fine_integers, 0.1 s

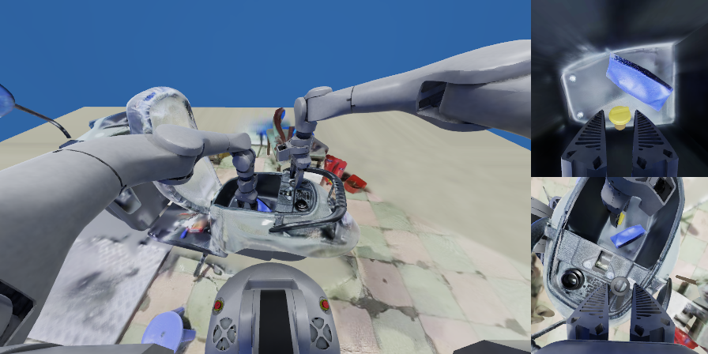R 563 -114 751, 1 0 -100, 98 22 1, 55. L 504 116 575, -9 4 -100, -33 -94 -1, 68. Base. Camera 54 25 1270, 72 0 -70, -1 -100 0
56268,-11424,75056,19572,24499,67,5524,50395,11646,57511,-30721,5213,1484,6813,0,0,0

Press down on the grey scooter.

56132,-11454,74586,19654,24496,46,5556,50278,11650,56704,-30722,5210,1472,6774,-29,-8,-1
